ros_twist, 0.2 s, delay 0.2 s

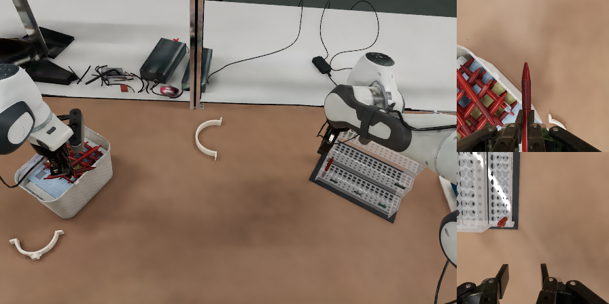R 621 -405 228, -4 8 -100, -88 47 7, 43. L 509 343 234, -6 -12 -99, -97 -22 8, 9. Camera -10 -6 1097, 57 -9 -82, -3 -100 9

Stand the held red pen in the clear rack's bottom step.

right_twist: {linear: {x: -0.033, y: 0.082, z: 0.031}, angular: {x: 0.23, y: -0.02, z: 0.14}}
right_gripper: {position: 0.044}
left_twist: {linear: {x: -0.005, y: -0.075, z: 0.004}, angular: {x: -0.12, y: 0.12, z: 0.70}}
left_gripper: {position: 0.000}
